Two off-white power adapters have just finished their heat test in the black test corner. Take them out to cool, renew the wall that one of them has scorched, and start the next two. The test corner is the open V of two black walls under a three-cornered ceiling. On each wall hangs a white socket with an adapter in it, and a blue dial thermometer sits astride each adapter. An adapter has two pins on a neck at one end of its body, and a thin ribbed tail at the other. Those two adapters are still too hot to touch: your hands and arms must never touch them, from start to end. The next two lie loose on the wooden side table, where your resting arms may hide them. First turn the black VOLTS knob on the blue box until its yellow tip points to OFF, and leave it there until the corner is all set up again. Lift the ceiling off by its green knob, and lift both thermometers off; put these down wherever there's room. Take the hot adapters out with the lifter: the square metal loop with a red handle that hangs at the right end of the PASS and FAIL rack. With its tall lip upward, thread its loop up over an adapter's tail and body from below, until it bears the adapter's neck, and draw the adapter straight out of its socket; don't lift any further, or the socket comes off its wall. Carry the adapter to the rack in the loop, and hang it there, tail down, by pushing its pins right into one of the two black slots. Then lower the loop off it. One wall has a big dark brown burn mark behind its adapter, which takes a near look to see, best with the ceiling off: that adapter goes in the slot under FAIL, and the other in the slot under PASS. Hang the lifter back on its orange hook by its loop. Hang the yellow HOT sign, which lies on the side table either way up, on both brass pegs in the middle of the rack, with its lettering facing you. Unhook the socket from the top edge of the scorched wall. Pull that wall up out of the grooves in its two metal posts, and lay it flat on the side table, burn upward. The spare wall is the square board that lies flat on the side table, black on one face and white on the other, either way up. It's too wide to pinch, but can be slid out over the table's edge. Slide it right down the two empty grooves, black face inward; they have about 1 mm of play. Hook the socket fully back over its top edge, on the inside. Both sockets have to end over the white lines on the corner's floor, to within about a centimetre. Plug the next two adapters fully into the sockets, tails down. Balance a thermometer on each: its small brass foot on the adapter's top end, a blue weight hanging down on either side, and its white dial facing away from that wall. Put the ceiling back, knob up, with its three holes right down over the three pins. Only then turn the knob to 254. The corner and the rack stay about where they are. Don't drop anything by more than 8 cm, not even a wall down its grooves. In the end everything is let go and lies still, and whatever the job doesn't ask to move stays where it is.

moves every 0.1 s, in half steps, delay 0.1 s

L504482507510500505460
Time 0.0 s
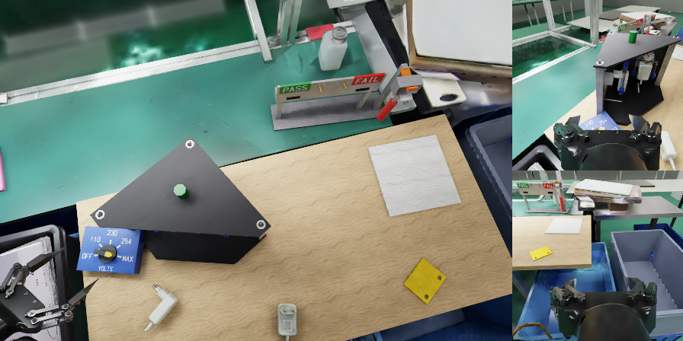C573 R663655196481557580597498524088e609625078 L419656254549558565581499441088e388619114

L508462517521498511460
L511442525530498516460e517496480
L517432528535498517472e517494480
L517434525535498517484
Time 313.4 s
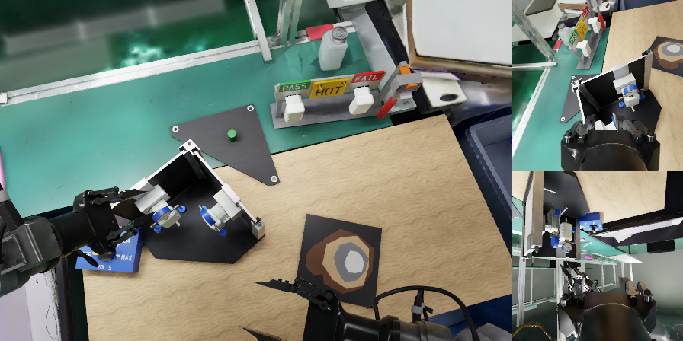C573 R494625239406526522477500403059e639605169 L455638279543580543537528412033e386551168

L525488531504528529500
L527492533504528529500
L529494533503528527500
L529496533503528527500
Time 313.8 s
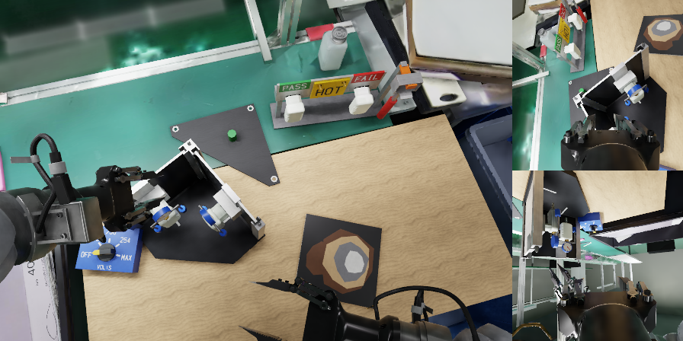C573 R494625239406526522477500403059e639605169 L460635284535585539515536408033e392545178

L529496533501528528500
L529498533501528528500
L531500534501528528500
L531502531500528527500
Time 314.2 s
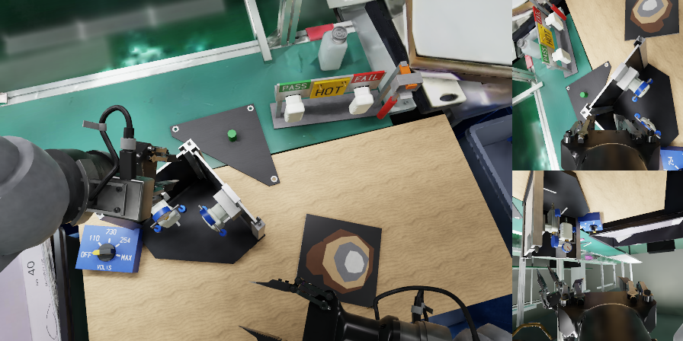C573 R494625239406526522477500403059e639605169 L465635291525591534488538408033e405536190

L531502534500528527500e565484554
L531502534500528527500
L534502534500528527500
L534502534501528528500
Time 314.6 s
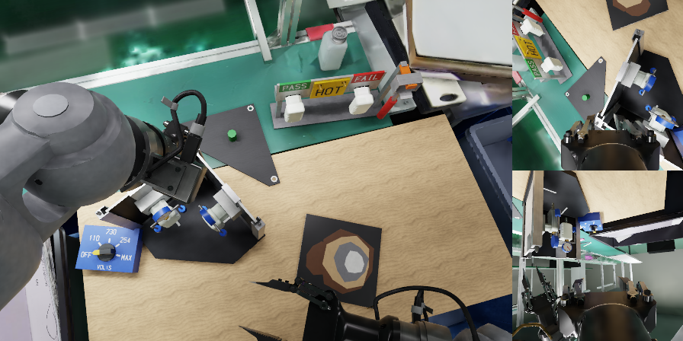C573 R494625239406526522477500403059e639605169 L472635298512595530459532414033e421532202

L532504536501528528500
L532508536500528527500
L532516538500526527500
L531524540501526528500
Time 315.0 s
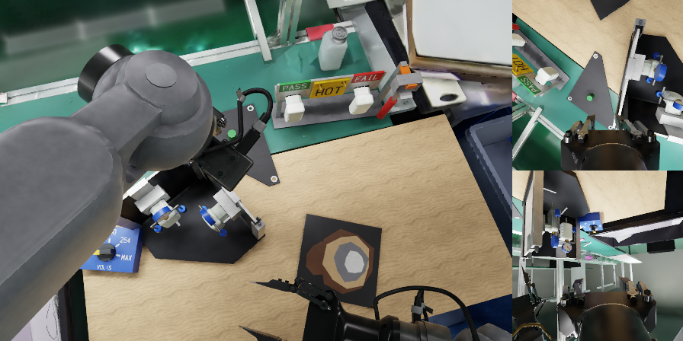C573 R494625239406526522477500403059e639605169 L477636304500596529439523424033e434531210

L530544543501528528500
L529560547501528528500e553542568
L526586549500522524500e540558577
L523604547500518518500
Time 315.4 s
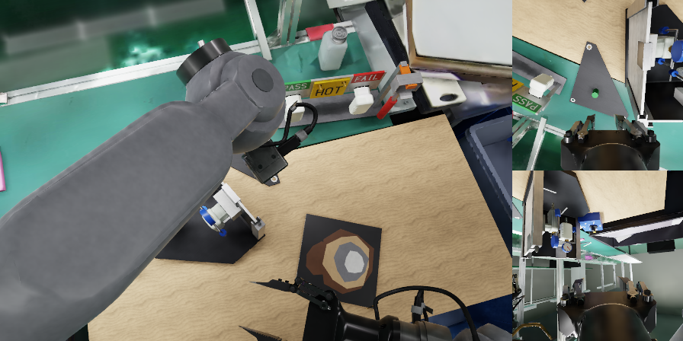C573 R494625239406526522477500403059e639605169 L483646315485593533420508440033e449537222

L512612540502512514500
L505612536502506509500e515572565
L497594530e494568556
L500578518500500500500
